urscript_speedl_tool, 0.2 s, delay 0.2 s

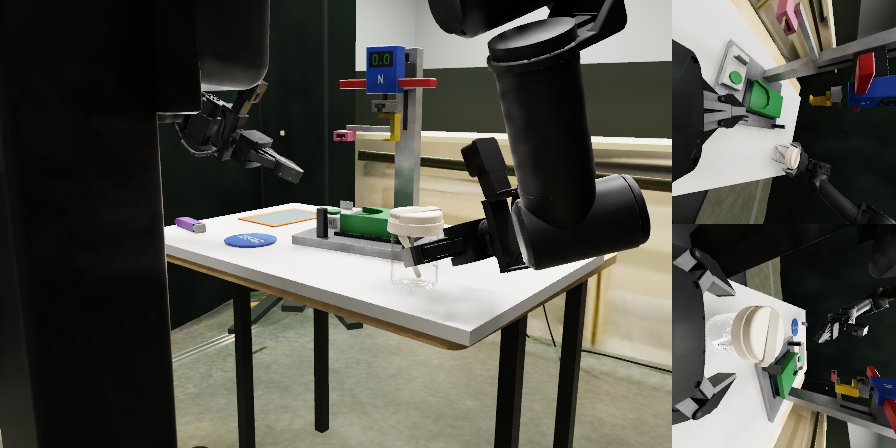R 130 224 841, -61 37 71, 76 -1 65, 107. L -82 140 1116, 84 47 -26, -29 0 -96, 0. Camera 276, 0 21 98, 100 0 0

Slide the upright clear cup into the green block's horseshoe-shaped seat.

speedl(in_tool([0.000, -0.002, 0.026, 0.00, 0.00, 0.00]), a=5) # right
rq_move(0) # right
speedl(in_tool([0.000, 0.000, 0.000, 0.00, 0.00, 0.00]), a=5) # left
rq_move(255) # left
